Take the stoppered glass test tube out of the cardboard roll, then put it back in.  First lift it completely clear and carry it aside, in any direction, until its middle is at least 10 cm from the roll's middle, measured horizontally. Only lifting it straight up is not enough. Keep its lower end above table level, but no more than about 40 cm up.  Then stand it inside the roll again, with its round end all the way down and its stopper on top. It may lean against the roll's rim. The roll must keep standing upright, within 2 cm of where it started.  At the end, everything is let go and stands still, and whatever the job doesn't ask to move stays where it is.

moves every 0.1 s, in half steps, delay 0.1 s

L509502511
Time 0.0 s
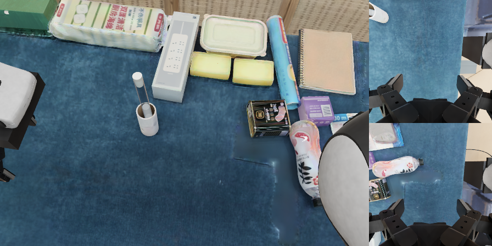C565 R562618282500600497487497401085e548531167 L439619296498600497485497401085e425530184

L521504524498500498500
L538508544
L547510555
L547508553498500498500
L544508549
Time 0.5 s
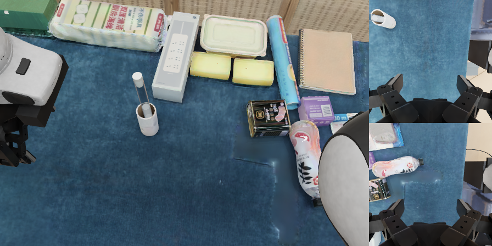C565 R562618282500600497487497401085e548531167 L448621307499600495484495401085e427527196

L543506553
L547510557498498498500
L551510556
L547508557
L547508557498500498500
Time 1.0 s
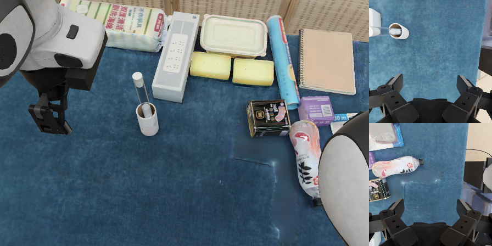C565 R562618282500600497487497401085e548531167 L460624321500600494485494401085e430524214

L549510554
L547512557
L549510554498500498500
L547512553
L540514549
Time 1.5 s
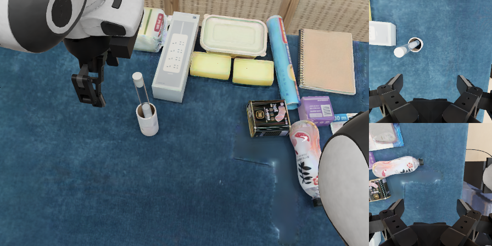C565 R562618282500600497487497401085e548531167 L472627334502600493484493401085e434526229

L535514542
L528510533498500500500
L517504520
L510508515
L510510513
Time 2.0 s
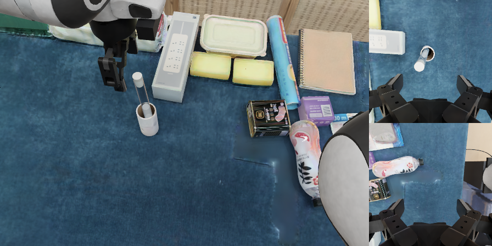C565 R562618282500600497487497401085e548531167 L477629340502600492484492402085e437528239

L512514515
L512512513
L507510511498498500500
L507508511
L509510511
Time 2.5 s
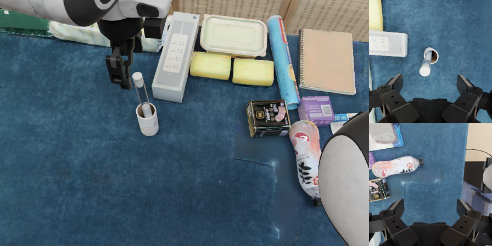C565 R562618282500600497487497401085e548531167 L479632343502600491485491402085e437529242

L509508509
L507504505
L502502504
hold
hold
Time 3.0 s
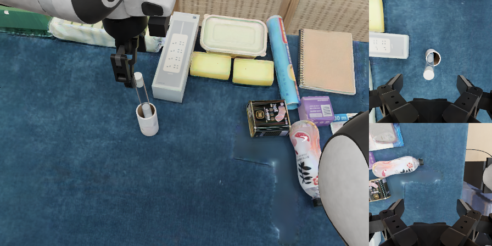C565 R562618282500600497487497401085e548531167 L480633344502600490485491402084e438530245

L498514500498500498493
L498526500495500495493
L498546500495500495478
L498548500497500494483
L502544498500500496487
L502526498
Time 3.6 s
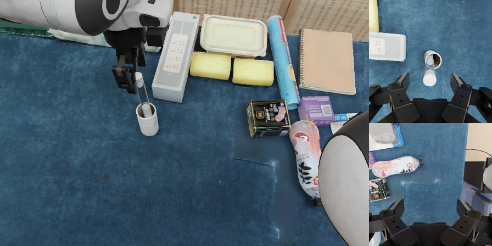C565 R562618282500600497487497401085e548531167 L480642344506599488485489402061e438531248

L500520498500500500490
L502520498500500500489
L502522500500500500492
L502518500
L502514498
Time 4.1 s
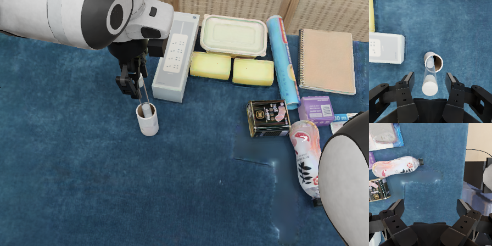C565 R562618282500600497487497401085e548531167 L480647343506599488485489402051e439532250

L502510498
L502512498
L500514500
L500510500
L500506500500500500460
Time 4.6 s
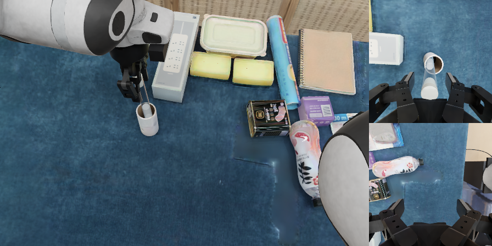C565 R562618282500600497487497401085e548531167 L480650343506599488485489402051e439533250

L500500502500500500460
L500500500500500500460
L500500500500500500462
L500500500500500500471
L500500500500500500479
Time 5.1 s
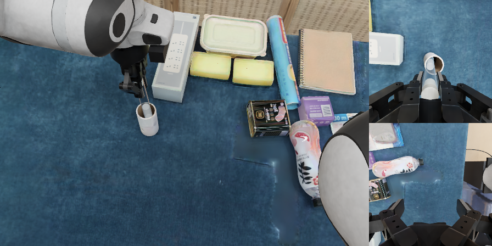C565 R562618282500600497487497401085e548531167 L480650343506599488485489402020e439532250

L500500500500500500480
L500500500500500500480
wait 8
L503496496504500503490
L505490491507500509490
L508480487509500511490
L506474487509500509490
L500454496504500503490
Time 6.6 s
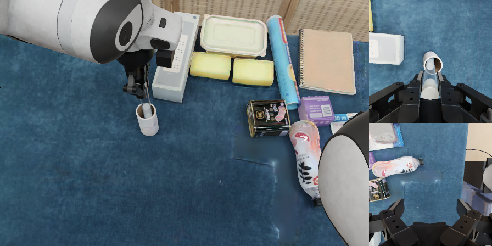C565 R562618282500600497487497401085e548531167 L482647341500600493485493401020e439531246

L498436498
L498404500
L500388498
L494398499
L488416499
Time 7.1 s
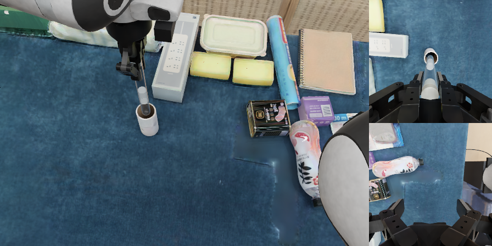C565 R562618282500600497487497401085e548531167 L481624341499600494485494401020e437528239

L462454505
L440476507
L438490506
L442494505
L446496503
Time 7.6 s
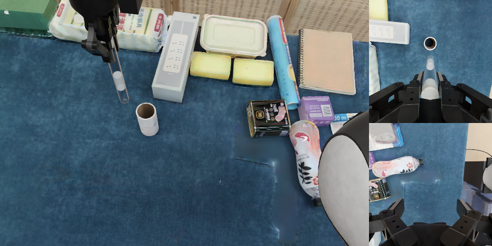C565 R562618282500600497487497401085e548531167 L467617343499600493485493401020e434526235

L442498505
L450500504
L478498501
L482498500
L478500501
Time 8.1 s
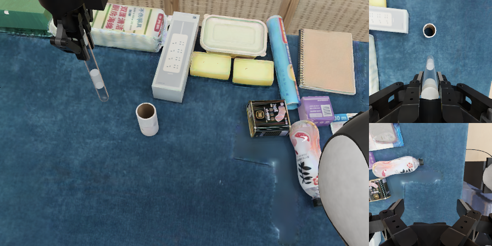C565 R562618282500600497487497401085e548531167 L458617344499600493485493401020e433526234

L472500501
L480500500
L486498502
L486498502
L482498502
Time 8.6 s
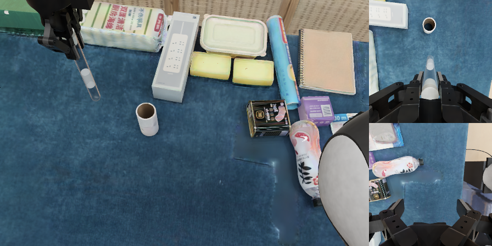C565 R562618282500600497487497401085e548531167 L453617344499600493485493401020e432526233

L484498502
L488500499
L494500499
hold
hold
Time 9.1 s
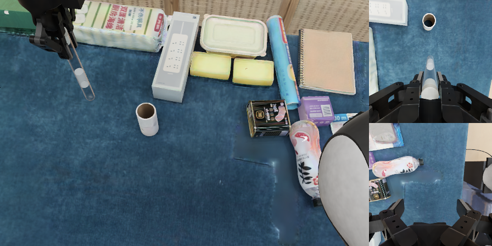C565 R562618282500600497487497401085e548531167 L451617344499600493485493401020e432526233

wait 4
L516500498
L530500496
L556500495
L570500494
L568500496498500500490
L566504496
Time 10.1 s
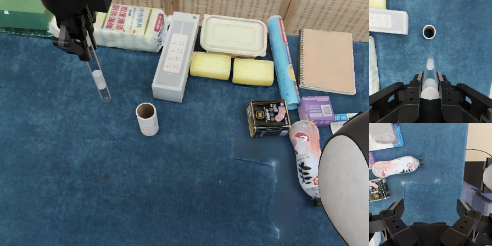C565 R562618282500600497487497401085e548531167 L464617343499600494484494401020e434526234

L566506496
L568506494
L564520494
L556536497
L534552500
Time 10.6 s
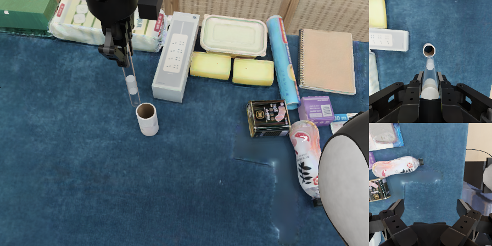C565 R562618282500600497487497401085e548531167 L479621341499600493484493401020e437527237

L516552500
L498558502
L498566502
L502550504
L502542504
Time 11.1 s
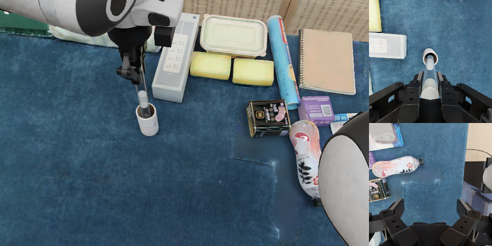C565 R562618282500600497487497401085e548531167 L481637341499600493485493401020e438529242

L502534502
L502544500
L502542502
L502526504
L500516502
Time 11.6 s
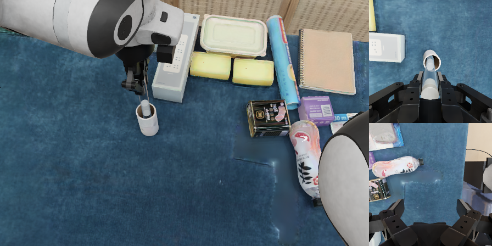C565 R562618282500600497487497401085e548531167 L481645341499600493484493401020e439531246

L500516502
L502516502
L502516502
L502518502
L500516502
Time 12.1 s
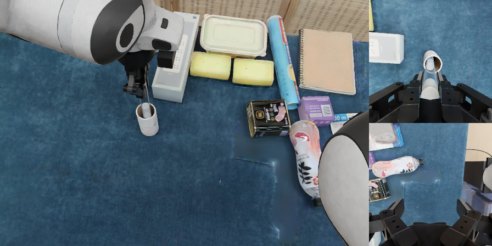C565 R562618282500600497487497401085e548531167 L481648341499600493484493401020e440531247

L500512502
L500506502
hold
hold
hold
L502502502498500500514
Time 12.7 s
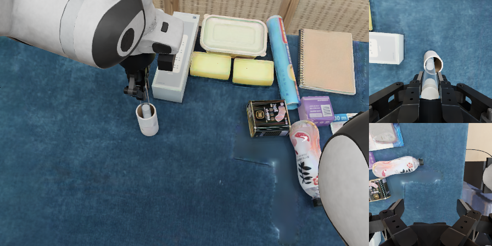C565 R562618282500600497487497401085e548531167 L481650341499600493485493401020e440532248

L502502502498500500509
L500500500498500500509
L500500498500500500508
hold
hold
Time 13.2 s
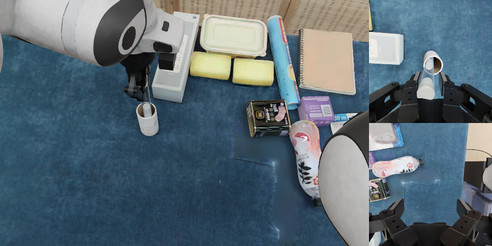C565 R562618282500600497487497401085e548531167 L481650341499600492485492402029e440532249

hold
hold
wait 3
L500492500500500500540
L500484502500500500540
L500464502500500500540
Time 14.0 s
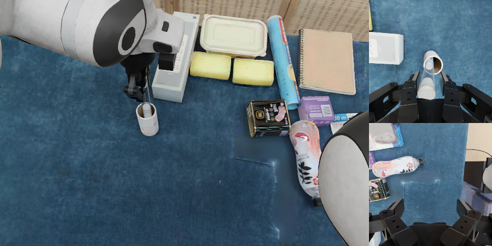C565 R562618282500600497487497401085e548531167 L481648342499600493485493401046e440531247

L500452504498500500540
L501430506498500500535
L501418506498500500527
L501418506498500500518
L500430504498500500510
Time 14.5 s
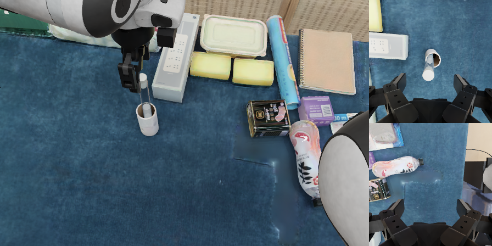C565 R562618282500600497487497401085e548531167 L482631343499600493485492401084e439530243

L500468504
L498494502
L498506498
hold
hold
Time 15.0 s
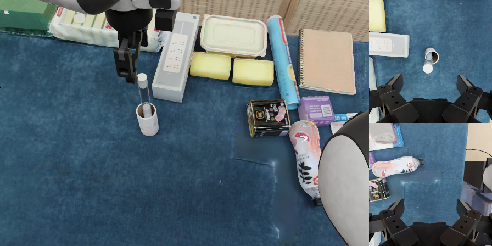C565 R562618282500600497487497401085e548531167 L482627343499600492485492401085e438529242

hold
hold
hold
hold
hold
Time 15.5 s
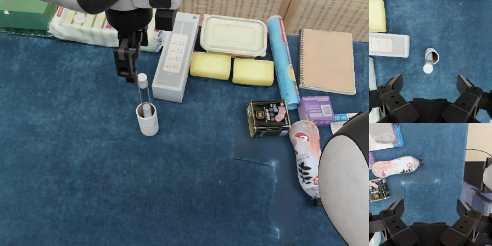C565 R562618282500600497487497401085e548531167 L482627343499600492485492401085e438529242

hold
hold
hold
hold
hold
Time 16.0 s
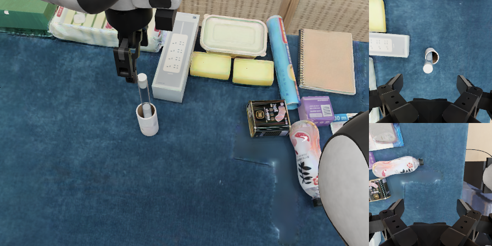C565 R562618282500600497487497401085e548531167 L482627343499600492485492401085e438529242

hold
hold
hold
hold
hold
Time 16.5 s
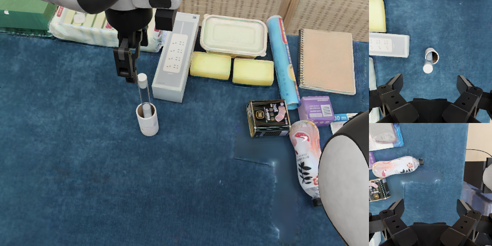C565 R562618282500600497487497401085e548531167 L482627343499600492485492401085e438529242

done
